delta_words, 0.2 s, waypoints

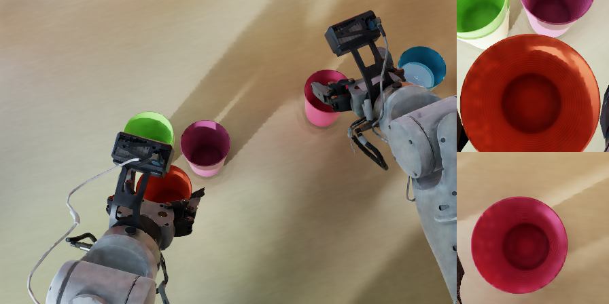R 178 906 471, -32 65 69, 91 -1 42, 102. L -86 870 277, 19 65 74, 97 0 -25, 83. Camera 1037, 0 94 35, 100 0 0

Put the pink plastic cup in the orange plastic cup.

R left 10 down 1 near 1 tipaway 0 open 1 L left 4 up 21 away 10 tipaway 0 close 17
